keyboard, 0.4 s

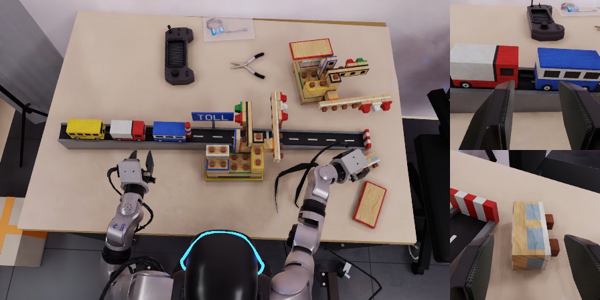R 408 940 305, 85 35 38, 41 0 -91, 55. L -224 841 296, 3 26 97, 100 0 -3, 35. Camera 985, 0 94 34, 100 0 0

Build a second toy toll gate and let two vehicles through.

R> d6 f8 w2
